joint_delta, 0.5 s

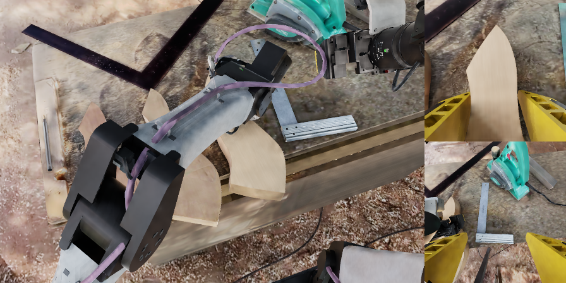R joints -33 77 66 -42 -17 -22, 320 -380 198, 63 -6 -77, -9 -100 0, 94. L joints -54 146 123 -45 -27 -48, 401 -185 23, 57 0 -82, 1 -100 0, 67. Camera 29 -23 595, 45 -17 -87, -32 -95 1

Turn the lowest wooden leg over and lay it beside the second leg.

R500500500500499500500 L502499524466500497528
